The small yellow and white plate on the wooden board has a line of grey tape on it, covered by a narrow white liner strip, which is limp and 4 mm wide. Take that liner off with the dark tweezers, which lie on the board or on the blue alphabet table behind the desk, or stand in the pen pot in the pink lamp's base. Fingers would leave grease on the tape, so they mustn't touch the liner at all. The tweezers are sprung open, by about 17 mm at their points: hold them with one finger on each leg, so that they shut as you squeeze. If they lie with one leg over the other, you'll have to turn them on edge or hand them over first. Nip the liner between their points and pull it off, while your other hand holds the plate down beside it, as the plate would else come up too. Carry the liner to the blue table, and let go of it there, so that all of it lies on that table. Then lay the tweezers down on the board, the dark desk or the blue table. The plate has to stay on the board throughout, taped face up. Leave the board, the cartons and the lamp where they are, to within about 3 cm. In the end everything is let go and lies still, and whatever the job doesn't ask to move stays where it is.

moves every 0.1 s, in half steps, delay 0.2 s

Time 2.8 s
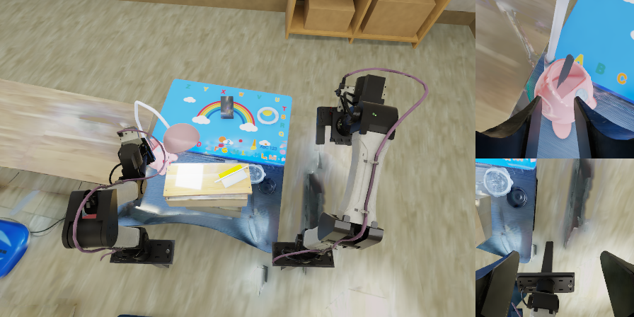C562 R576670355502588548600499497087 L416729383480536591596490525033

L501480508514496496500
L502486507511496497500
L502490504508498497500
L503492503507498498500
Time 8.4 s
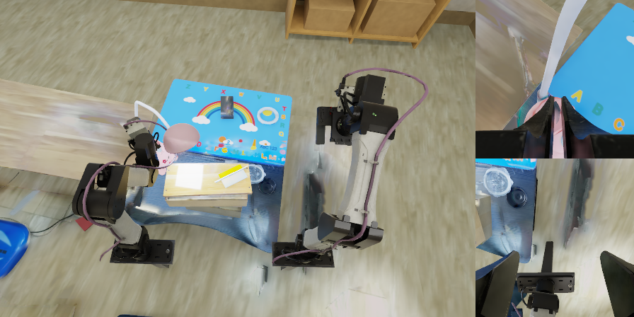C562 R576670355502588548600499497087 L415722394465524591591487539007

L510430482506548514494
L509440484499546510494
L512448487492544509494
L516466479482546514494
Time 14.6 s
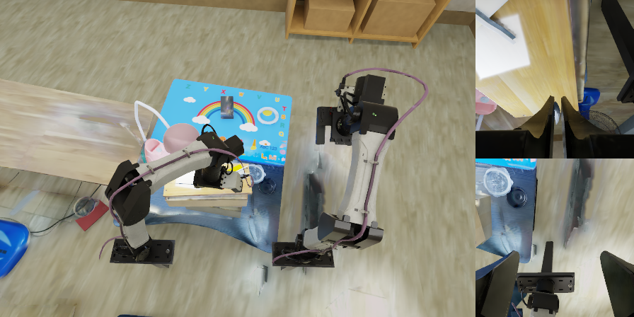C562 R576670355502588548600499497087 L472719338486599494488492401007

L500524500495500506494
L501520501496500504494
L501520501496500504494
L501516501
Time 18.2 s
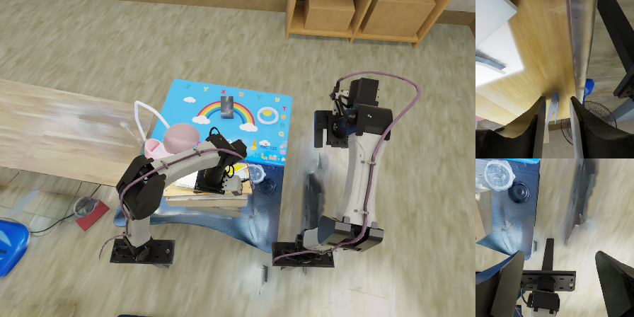C562 R570675353498589545600500505076 L471725337478597487489485402025

R406506500522470511493 L504436501518500476500
R405506501521472513489 L499438477521502479496
R404506503522472514489 L495448458524506482500
R405506501521472516493 L491456441527506484500
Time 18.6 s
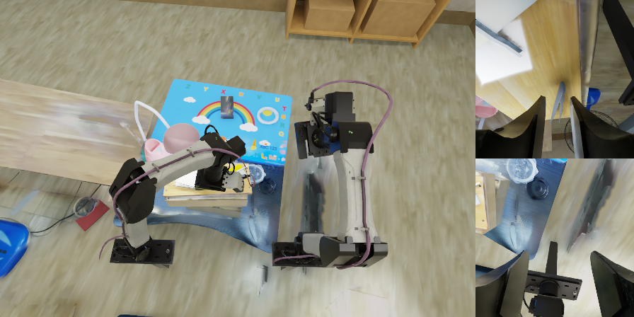C562 R556679350487586549597501522062 L473720339488599496488494401024

R404506500521472516489 L497466431529508486494
R402502502521472516489 L500474433532504485494
R402504502521472516493 L499480438532502485500
R404502500521474516488 L498484439532500483494
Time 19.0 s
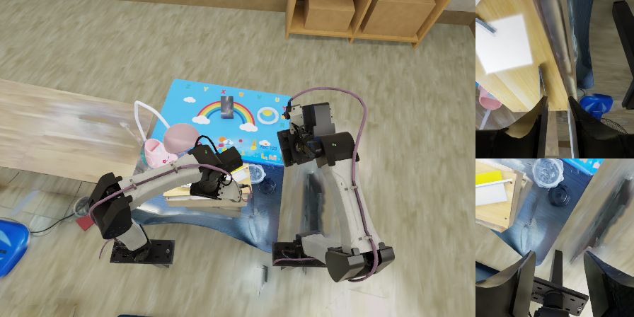C562 R542683348475583551592504539045 L472716329493599508480507402017

R404502500519474517489 L498486442533498481494
R404500500521474519493 L498488442531498480500
R404500503521474519500 L498490442533498478500
R402500502521474519500 L497490444533496478500
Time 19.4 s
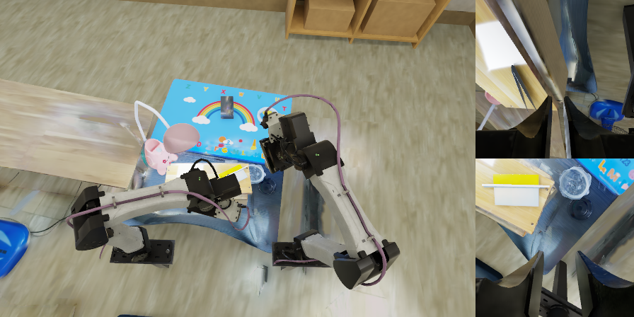C562 R527687346463579549584505554034 L472715319498598522474521406011

R401498500521474519500 L495492445533496478500
R400498502521474519500 L497490446531494477489
R401500503521474519500 L495488448531494477489
R400504505519474517500 L494488449531494474500
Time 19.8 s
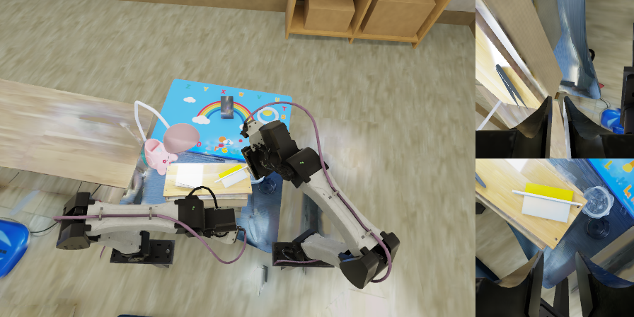C562 R514691343452574546574506568034 L472716309505593535469535412003

R398510506518472516500 L491486468523490477500
R397512505518470516500 L487486491513488482500
R395512503518470516500 L485486505508486485500
R392510501519466517500 L483488507506490490500
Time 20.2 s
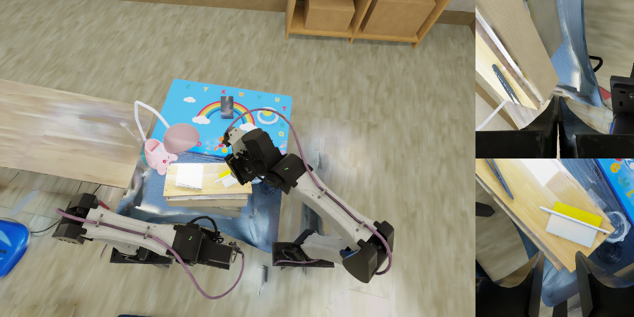C562 R500695342442570543563505577034 L474716301512589545470546417000

R391512499518464519500 L483488507505492491500
R394512499518464519500 L485488505504494493500
R395516498520464520500 L486490504502496494500
R394516496520462520500 L487494502
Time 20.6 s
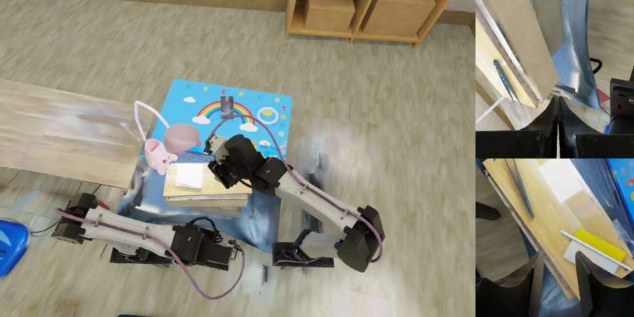C562 R487700341434566536551503586034 L473715302514587547475549416000

R399516496518464519500 L492500501
R421504499517472517500 L496500499
R433502500515474516500
R441502501515476516500
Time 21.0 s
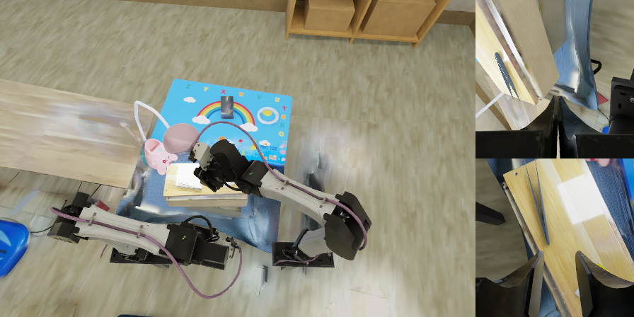C562 R474706340427562529537501593034 L472714302514587548477550417000

R443508501514476515500
R450512496511478512500
R456508496509480511500
R460502494509482511500
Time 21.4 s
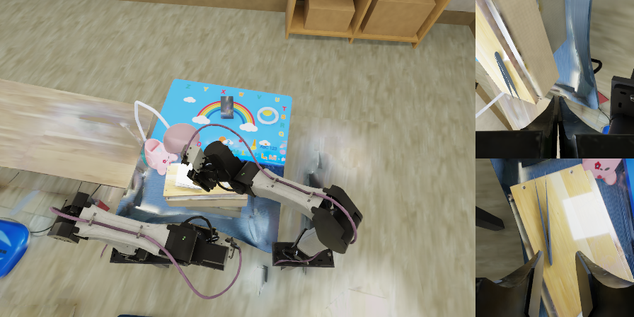C562 R469709341423558526530498595034 L471714302514587548476550417000

R463502494509484511500
R464502495508484509500
R466504494508486509500
R467504495506486508500
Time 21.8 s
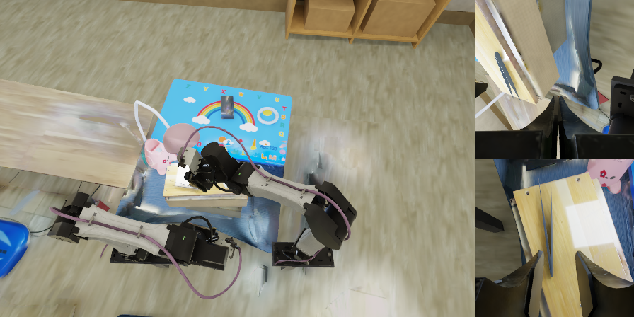C562 R466711341420556523526497597034 L471714302514587548476550417000

R473500495506488508500
R476496494506490508500
R478492494503490508500
R481494494503492508500
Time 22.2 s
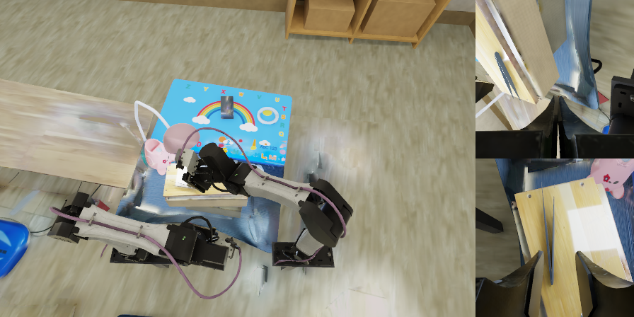C562 R464712342420556522523496597034 L471714302514587548476550417000

R483494493505492507500
R483496495505492507500
R487498494503494505500
R493500496
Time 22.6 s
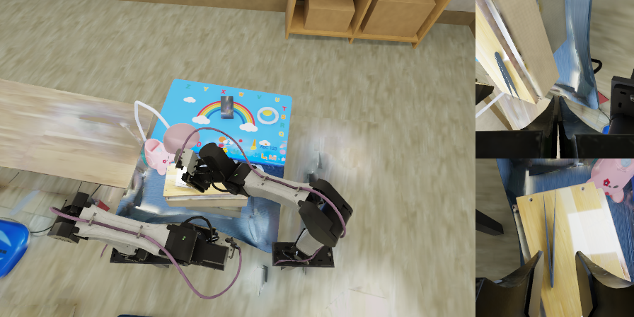C562 R463711341418554521522495597034 L471714302514587548476550417000

R497500497
hold
hold
hold
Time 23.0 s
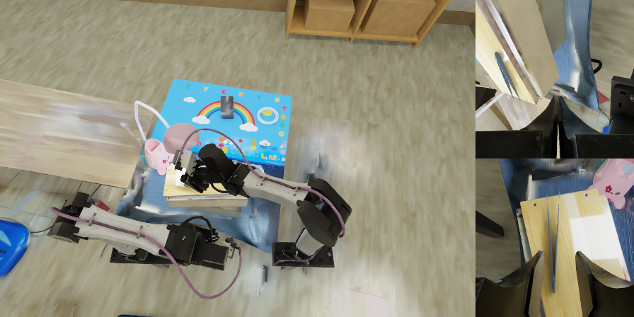C562 R462711341417552520520495598034 L471714302514587548476550417000

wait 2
R497516497497500495500
R493530496494498492500
R490538496492498488500
R489532498494500489500
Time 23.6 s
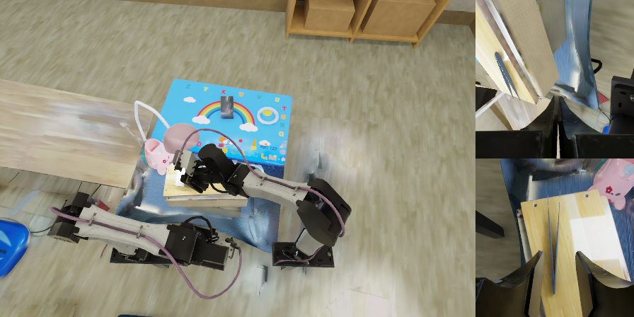C562 R461713340418553519519496598034 L471714302514587548476550417000

R489512501495500493500
R490500505
R493498507498502496500
R496502507
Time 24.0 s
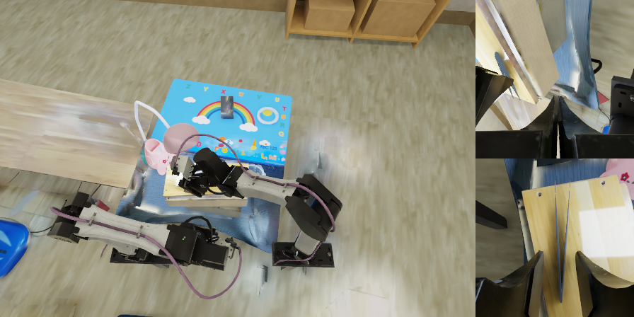C562 R460720339420558516518498598034 L471714302514587548476550417000

R496504507
R496504507498502496500
R496500507
R496500507
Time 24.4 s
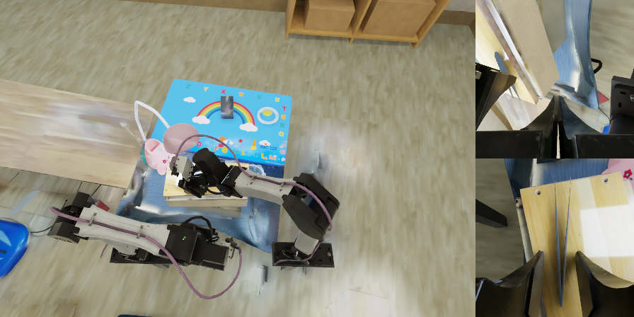C562 R460722339421559515518499598034 L471714302514587548476550417000

R498504506498502496500
R498504506
R498504506
R499502504
R499502504
R502504504
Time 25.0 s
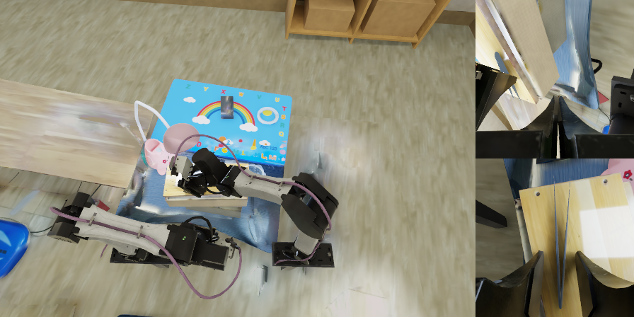C562 R459722340421559515518499598034 L471714302514587548476550417000

R504504501
R506504500
R506504500
R506504500
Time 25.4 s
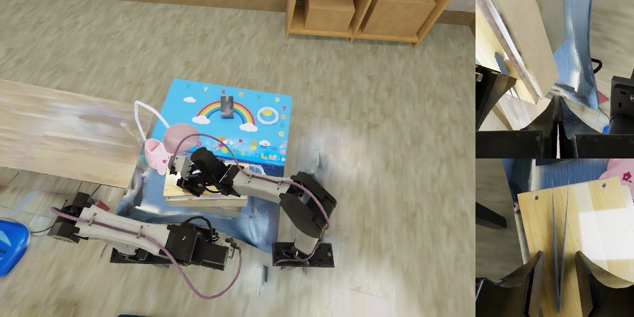C562 R459722340421559515518499598034 L471714302514587548476550417000

R506504500
R506502500
R504502498
R504502498
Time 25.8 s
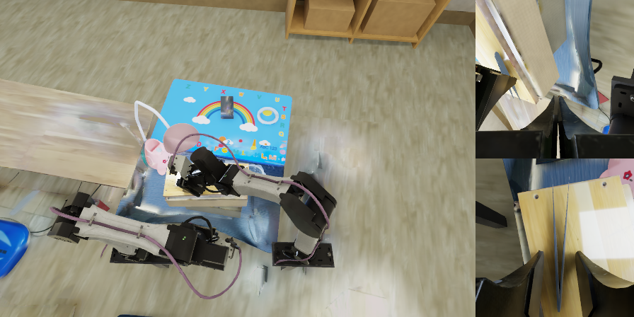C562 R459722340421560515518499598034 L471714302514587548476550417000

R503502500
R504502498
R504502498
R503502500
R503502500
R503502500
R503502500
R503502500
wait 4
R503502500499500499475
R503502500499500499475
R501500499499500501485
R501502496
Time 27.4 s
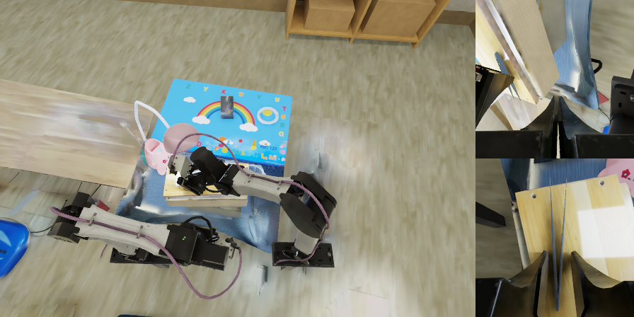C562 R459722341422561516519498598009 L472714302514587548476550417000

R501502496
R501502496
R501502496
R501502496
R501502496
R501502496
R500502494
R500502494
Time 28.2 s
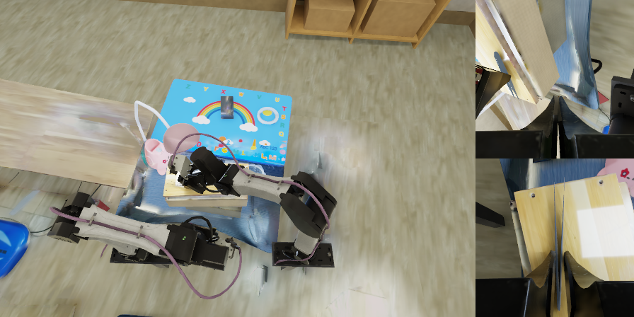C562 R459722341422560516519498598009 L472714302514587548476550417000

R500502494
hold
hold
hold
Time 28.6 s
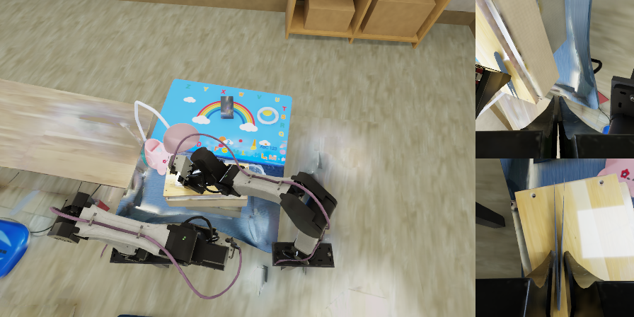C562 R459722340422560516519498598009 L472714302514587548476550417000

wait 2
R500482500503500503500
R500460500505500507500
R521440497507494501500
R540420498510490495500
R538412502514488496500
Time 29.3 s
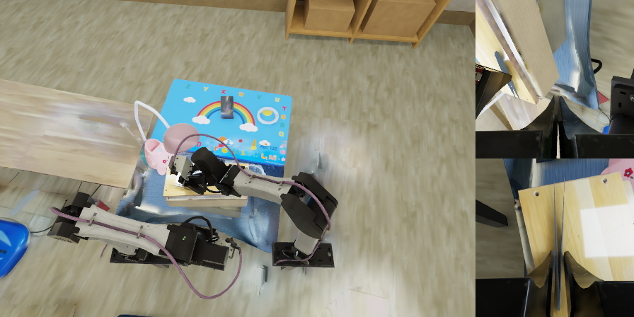C562 R461722338422562513518501598009 L472714302514587548476550417000

R544400517521482497500
R547394528527476494500
R544400529527476494500
R553406528528472490500 L518498513503500497500
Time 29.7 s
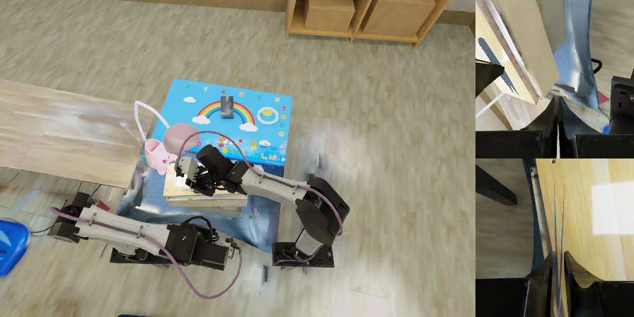C562 R471717335428569507511502599009 L472714302514587548476550417000

R561414525528470487500 L538494526507500493500
R560422526528472487500 L547492531506500490500
R564424530529472486500 L554488542509500487500
R570424530527468484500 L557484550512500484500
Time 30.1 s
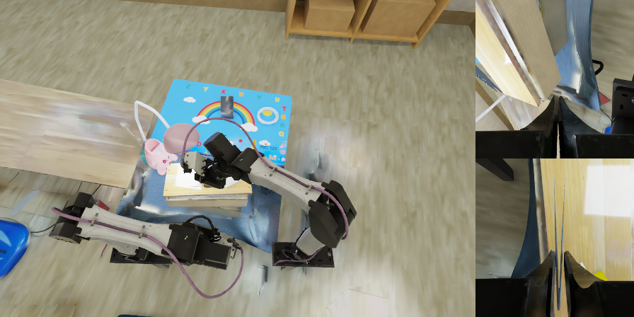C562 R480709337435576502501498600009 L475714303515587548476550417000

R563428532526472486500 L553484549513500485500
R567432536527470484500 L554484556516502485500
R573442535527468479500 L556484560517502483500
R566448537526472480500 L553484558516500485500
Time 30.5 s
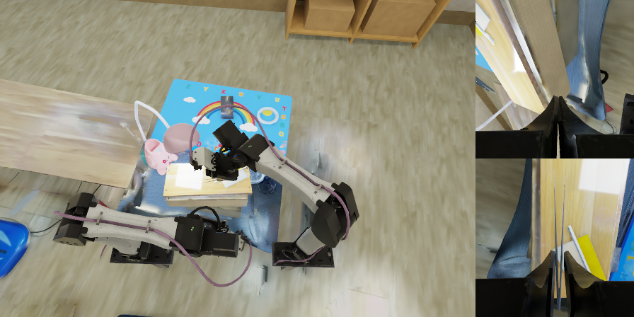C562 R491703340443582499489494599009 L481713308519585550478553418000

R569454545524472476500 L556482560516500482500
R575464554524472470500 L558480565517500481500
R568470553524474470500 L550480561516500482500
R574474558525474469500 L552480565517500483500
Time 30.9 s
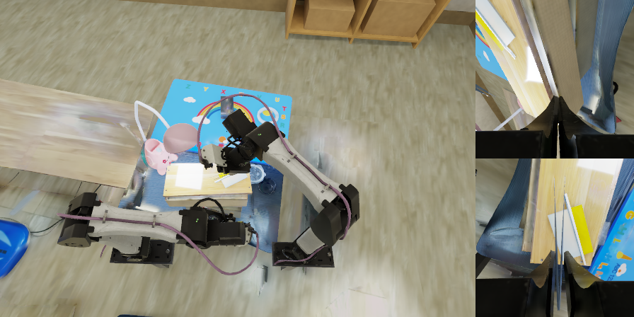C562 R501697343452588497478491597009 L487713316524582553480557420000

R577474561525472466500 L557482569517500481500
R570474562522476469500 L551482564516498482500
R568480571522474466500 L551484569517498481500
R571486577522474463500 L552486571517500481500
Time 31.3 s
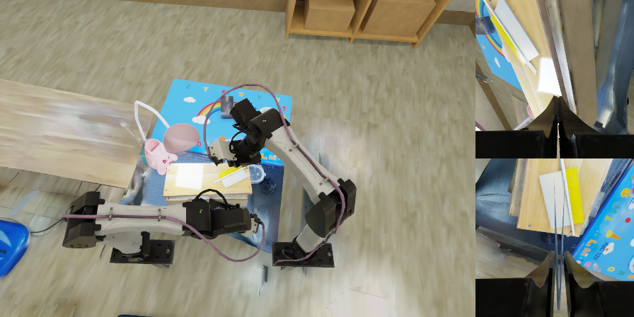C562 R511695350464593498468489594009 L493712323528578556482561423000

R562488571522476466500 L546488565516500479500
R552508565519478469500 L544494565514500481500
R540520557520480472500 L539500561514500481500
R532528555518482476500 L533510559512500484500
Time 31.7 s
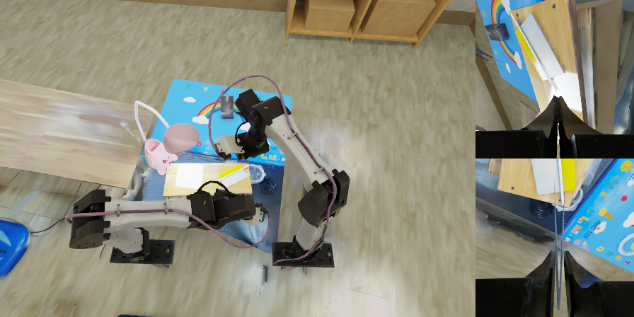C562 R518696357477597499459491591009 L499711332533573560486567427000

R527526551516486479500 L524514545509500487500
R517514550518488486500 L516520539506500490500
R510500549518490492500 L513522533505500491500
R506494545518492495500 L510524533505500491500
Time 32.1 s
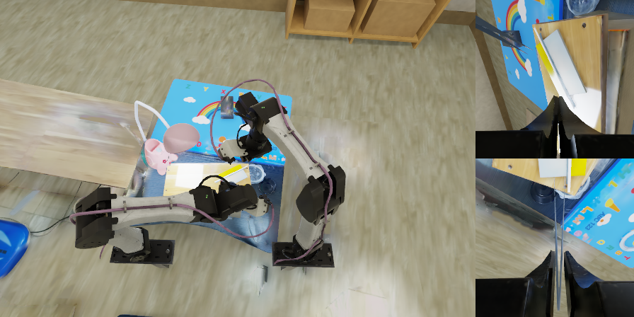C562 R522701359486599498454495589009 L503711338537568563490571430000

R505494542517494496500 L507524531504500493500
R504494541517494496500 L506522527502500491500
R504494541517494496500 L506520527502500491500
R504492535514496496500 L504520525502500491500
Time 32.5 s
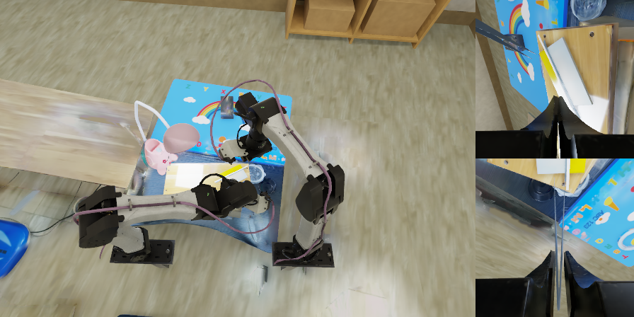C562 R522701360486599499453494588009 L504713342538567564490572431000

R502492525511496497500 L504522525504498493500
R498490517508498499500 L503518521502498494500
R498490509506500502500 L502516515502498494500
R497492503 L499512513502498494500
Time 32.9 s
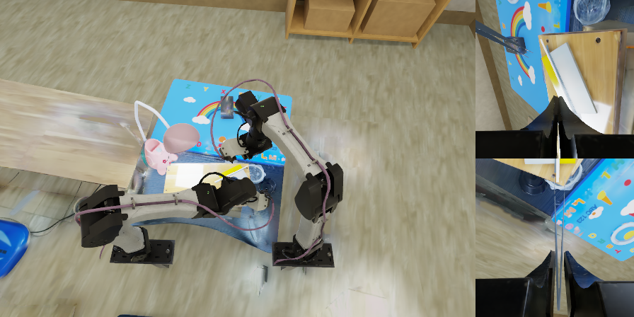C562 R523702364489599504450491586009 L505715344539566564491572431000

R497494500 L498512511
R499494499 L495512512
R500496497 L495512512
R501500496 L496508510
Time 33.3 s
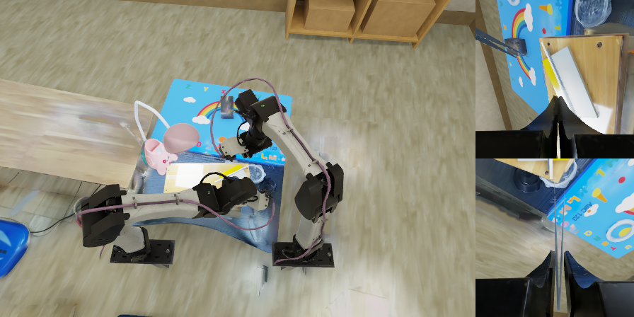C562 R522701365488599505450489586009 L505715344540565565492573432000

L500502506
hold
hold
hold
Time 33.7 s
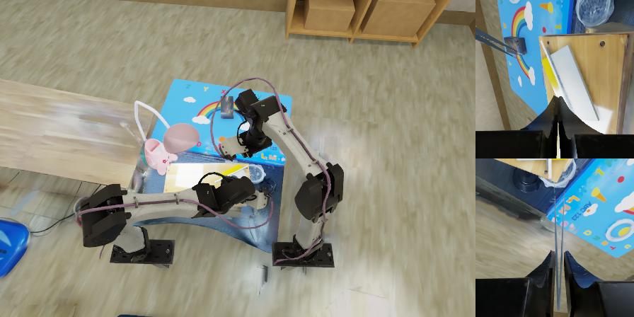C562 R522701365488599506450489586009 L505716345540564565493573432000

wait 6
R504506496497500497500 L500510503
R508510494493502496500 L503518505497500503500
R511516494491502495500 L507524507
R512522492488502492500 L510526509499498504500
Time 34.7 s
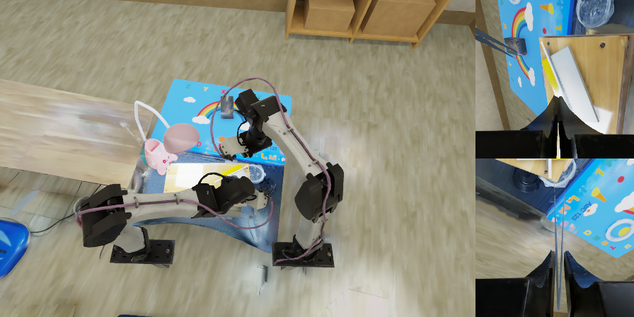C562 R522701365488599506451489586009 L505717346540564565493573432000

R508522491488500492500 L512514505
R506526490488500492500 L510510504
R505532491485500492500 L509506505501500499500
R505532491485500492500 L509504505
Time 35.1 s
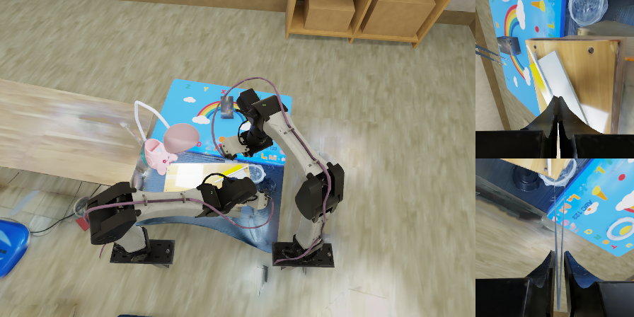C562 R523701365488599506451489587009 L505722346537567564491572431000

R504534493484500491500 L503508503500500503500
R504534493484500491500 L500510500499500504500
R504532493487500491500 L499510499498500506500
R505526491488500492500 L496510499498500506500
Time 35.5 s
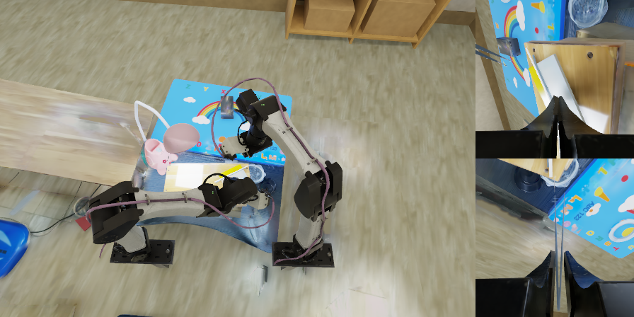C562 R523703366489599503451492587009 L505723347537567564491572431000

R505522491490500494500 L496508499
R505520491490500494500 L496506499
R505520491490500494500 L496506499
R505520491490500494500 L496506499
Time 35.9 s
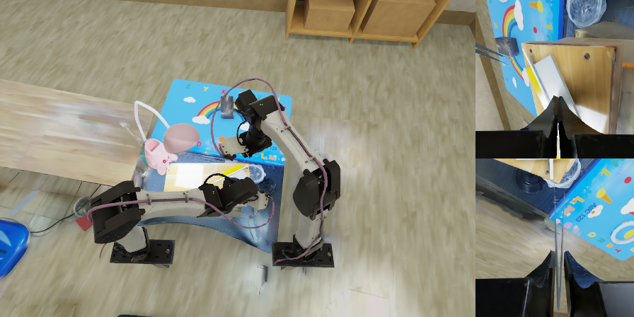C562 R523704366490599502451493587009 L505723347537567564491571431000

R505520491490500494500 L497506497
R505518491490500494500 L497506497
R505514491491500495500 L497504497
R505506491496500496500 L497504497
R504500493 L497504497
R504498496 L497504497
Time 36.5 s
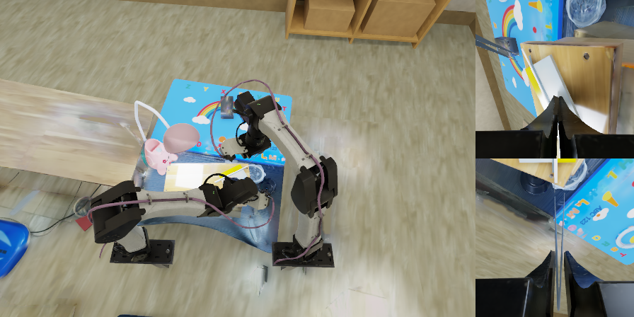C562 R523706365492600498451498587009 L505724347537567564490571431000

R503498497 L497504497
L497504497
hold
hold
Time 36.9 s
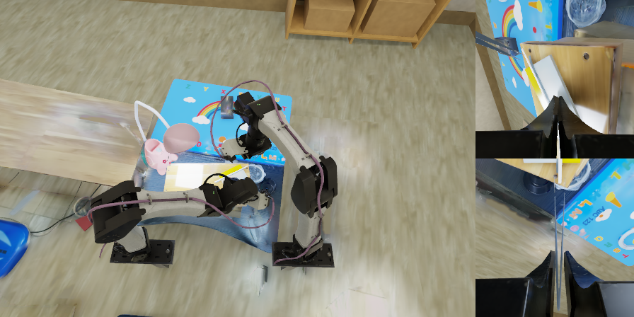C562 R524707365493600497451499587009 L505724347537567564490571431000

hold
R497496500
R497496500
R499496501
hold
hold
R499496501
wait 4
R499502501500500500500
R497506503
R497508503497500500500
R497510503
R497510503
R497508503
R497508503
R497508503
R499508504
R499508504
R499508504
R499506504
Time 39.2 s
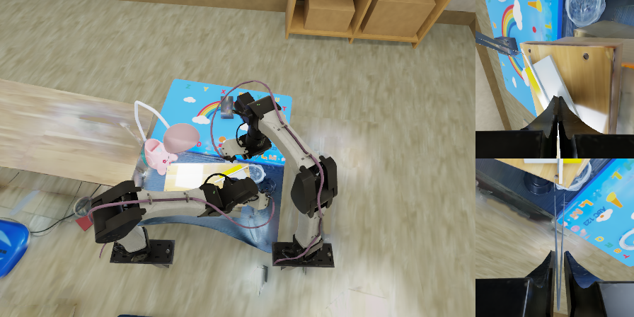C562 R524707364493600497451499587009 L505724347536568564490571430000

hold
hold
hold
hold
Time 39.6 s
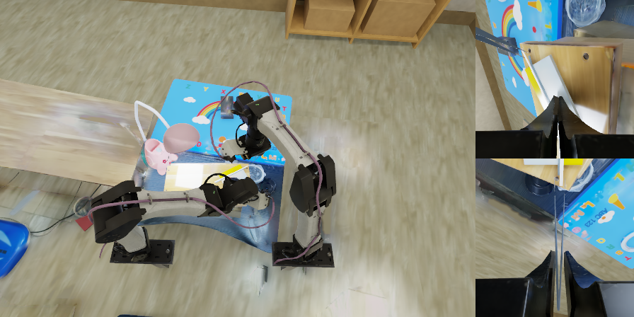C562 R524708365493600496451500587009 L505724347536568564490571430000

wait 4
R500504503
R500506503499500499500
R500506503
R500506503
hold
hold
hold
R500500500500500500490
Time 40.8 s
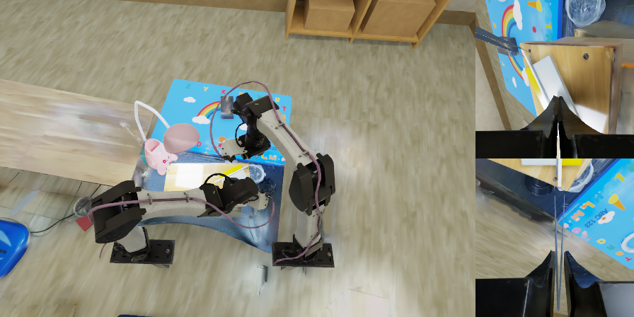C562 R524709365494600495451501587009 L505724347536568564490571430000

R500500500500500500490
R500500500500500500494
R500500500500500500495
R500500500500500500495
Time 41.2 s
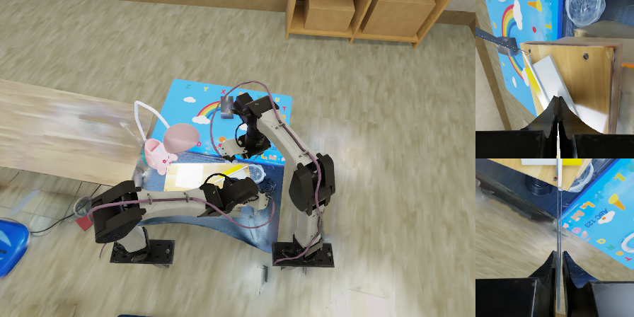C562 R524709365494600495451501587005 L505724347536568564490571430000

R499496499501500501495
R497490497504498501495
R494484495506498502495
R493476493507496504495
R488466489510494506495
R486454485515494508495
R485440481520494510495
R479428476522496511495
R476424470523496513495
R476426470523498513495
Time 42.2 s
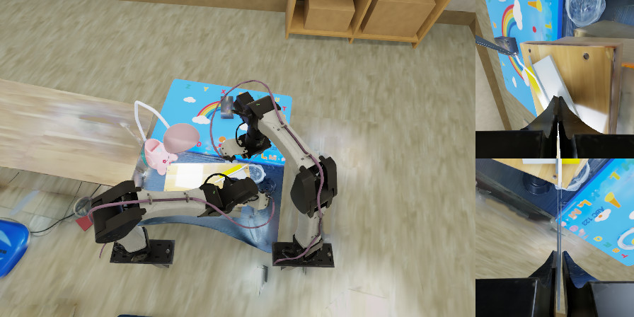C562 R522704364491600500450495586005 L505724347536568564490571431000

R474422469523500513495
R475416467525502514495
R475410467528502514495
R478410464528504514495
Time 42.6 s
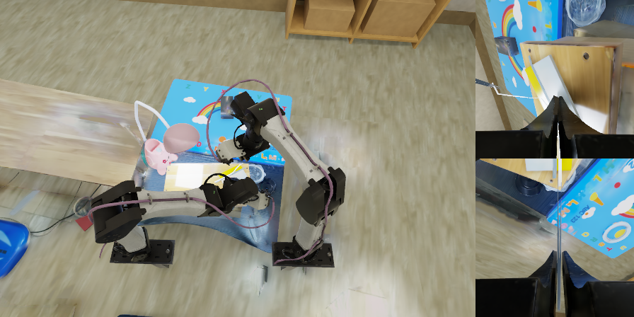C562 R518695360486599509449485584005 L505724347536568564490571431000

R479412463526504513495
R482414463525504514495
R484416464525504514495
R485418463525506514495
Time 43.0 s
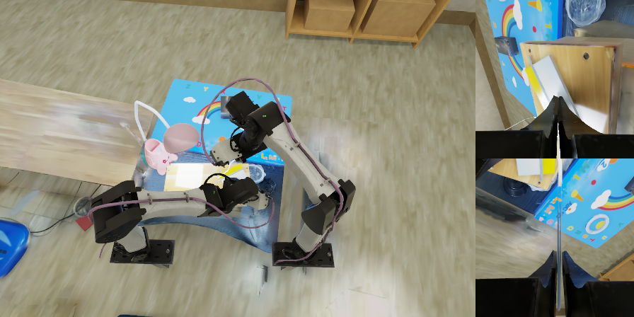C562 R514684356480596520449472581005 L505724347536568564490571431000

R491436471519506512495
R499456480513506509495
R505472488509506505495
R504478490507504504495
